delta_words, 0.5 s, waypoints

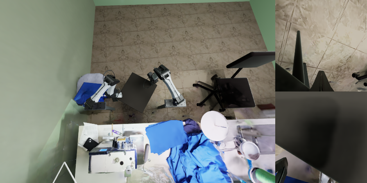R -283 1293 227, 17 98 9, 10 7 -99, 98. L 222 1272 420, 21 96 16, 83 -27 49, 0. Camera 997, 0 98 22, 100 0 0

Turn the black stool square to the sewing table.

R right 8 up 10 away 41 cw 11 tipright 3 L right 3 down 8 near 73 tipnear 9 ccw 7 tipleft 6
